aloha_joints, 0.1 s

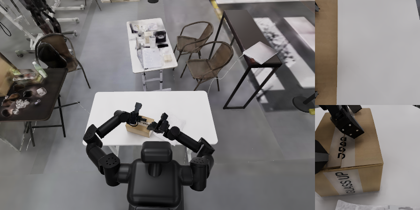R joints -40 -27 59 -107 -134 3 -60, 431 81 118, 28 59 -75, -30 -69 -66, 0. L joints -62 47 -67 -95 107 51 47, 533 169 101, 47 -14 -87, -28 -96 0, 107. Camera -178 -25 1359, 56 3 -83, 4 -100 -1
[-1.077, 0.819, -1.169, -1.654, 1.866, 0.889, 0.812, 1.00, -0.692, -0.466, 1.031, -1.865, -2.347, 0.052, -1.048, 0.00]

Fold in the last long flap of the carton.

[-1.132, 0.779, -1.160, -1.529, 1.954, 0.949, 0.840, 1.00, -0.659, -0.530, 0.999, -1.932, -2.371, 0.051, -1.032, 0.00]
